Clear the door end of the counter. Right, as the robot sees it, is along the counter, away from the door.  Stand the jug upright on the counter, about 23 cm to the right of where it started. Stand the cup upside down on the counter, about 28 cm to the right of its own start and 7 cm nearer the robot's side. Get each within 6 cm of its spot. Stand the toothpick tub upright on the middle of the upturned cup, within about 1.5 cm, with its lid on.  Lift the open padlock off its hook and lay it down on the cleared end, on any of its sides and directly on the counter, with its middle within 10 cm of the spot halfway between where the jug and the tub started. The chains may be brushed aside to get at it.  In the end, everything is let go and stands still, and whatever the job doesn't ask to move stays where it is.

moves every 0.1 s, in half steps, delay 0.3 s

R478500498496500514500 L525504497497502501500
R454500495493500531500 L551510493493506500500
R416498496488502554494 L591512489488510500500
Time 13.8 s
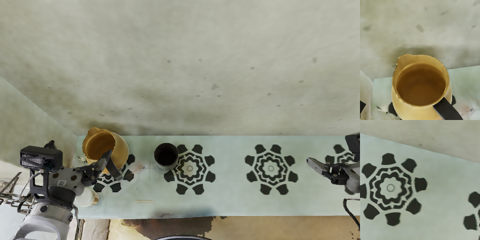C566 R591640288480560577597500526121e577627169 L441632292512525596599501487121e414607155

R392500493483502571494 L610514487487512502500
R378498494483500578492e477504500 L625516487487514499500
R378498494483502578495e475500492 L622520487487514499500
R376504488478502578493 L611542490485512498492
R375504487479500581495 L600564490484510500492
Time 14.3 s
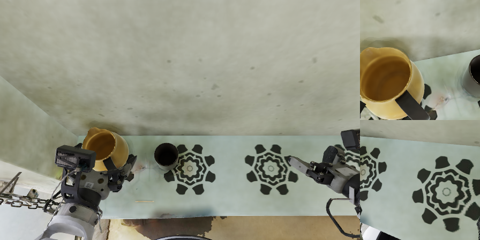C566 R566639286448549570581555521114e571628170 L465637288519537591598502478121e418612159

R376502488482500580493 L575578492485504502485
R378502489480502579495e438492483 L555580494486502503489
R394502490482502569495e452488483 L535564496489500503490
R409506487482500557500 L523542497495500501495
R439504493487500541500 L512518500
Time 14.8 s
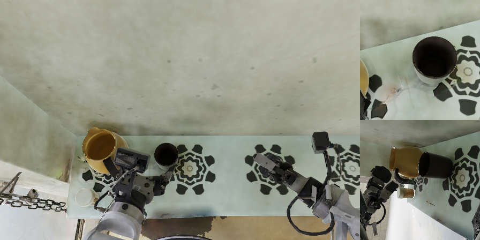C566 R536638284426515565526596508104e559628169 L484653286523548584596500473104e426619165

R457502497492500528500 L503508499
R479500499497502512500e504498493
R491500499e511498493
R498502496
hold
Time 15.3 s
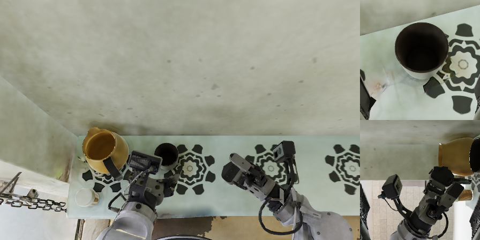C566 R524639283425500566500600500103e552626167 L486657286523550584596500473101e428620166

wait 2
L502518504
L504536509
L507552523
L509554536
L510546541
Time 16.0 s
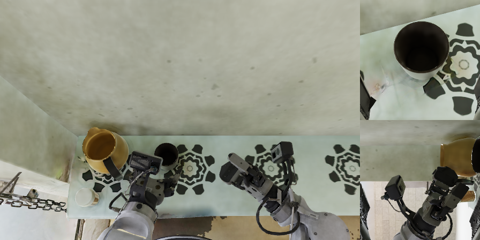C566 R524639283424500565500600500103e553626167 L486661286523550584596500473101e429621168

L512536542
L509522536
L507516527
L502508515500500500460
L501502505500500500460
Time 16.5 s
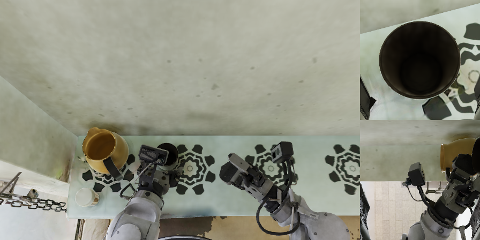C566 R524639283424500565500600500103e553626166 L489672296523550584596500473101e433625175

L501498503500500500469
L502500501500500500479
L500500500500500500479
L500500500500500500479
hold
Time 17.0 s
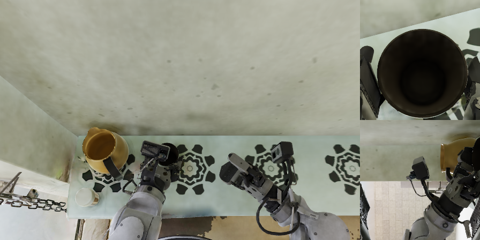C566 R524639283424500565500600500103e553626166 L489673297523550584596500473079e434626176

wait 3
L501476498
L502452497
L507416497500498488490
L510400495498498476490
L512420496496494453490
L512450496493490438490
L509470494491490434490
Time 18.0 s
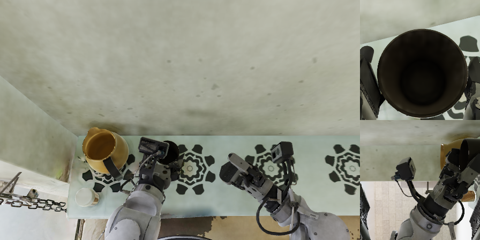C566 R524639283424500565500600500103e553626166 L491660295526550582596492474079e435625174

L508470495491490434490
L507470497491488434490
L508470495491488434490
L508474495490490435490
L508474495488490434490
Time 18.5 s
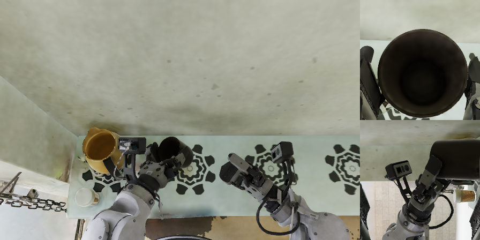C566 R524639283424500565500600500103e553626166 L495649294546534582576437483079e440622167

L509474496489490433490
L510474495491490434490
L509480494492490444490
L508482495491492453490
L507488497495496466490e498500499
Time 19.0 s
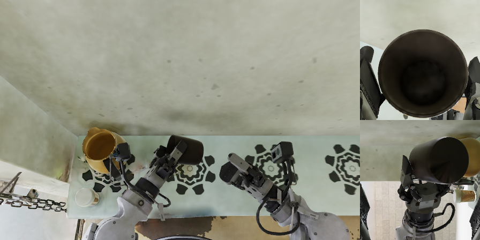C566 R524639283424500565500600500103e553626166 L498641293553509585522403496079e449620163

L504490498497498477490e485504502
L504494498499500490490
L504494500
L502494501
L502494501
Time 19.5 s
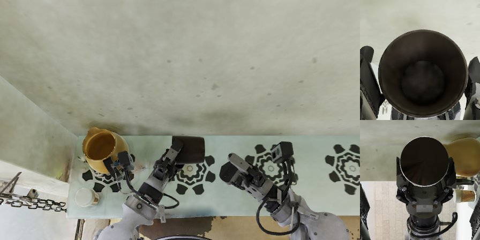C566 R524639283424500565500600500103e553626166 L499640292551501586500400501079e451619162

L502494501
L502494501
L500496500
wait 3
R484500504
R466500510
R444500520
R433500530e496508519
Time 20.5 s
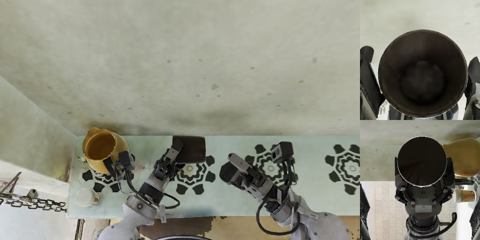C566 R523639283424500565500600500103e552626167 L499639292551500586500400500079e451619162

R438498533e504512524
R450502528
R466502526
R475500522
R487502513500500500460e512506512
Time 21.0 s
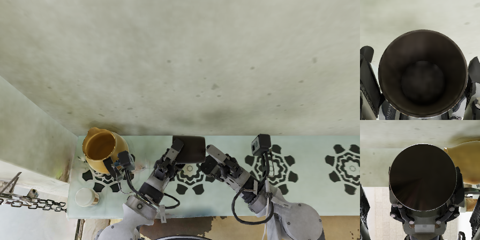C566 R510639289424500565500600500103e551627170 L499639292551500586500400500079e451619162

R494502506500500500460e515504507
R498504499498498499460
R500502500500498500478
R500502500500500500478
R499502502500500500478
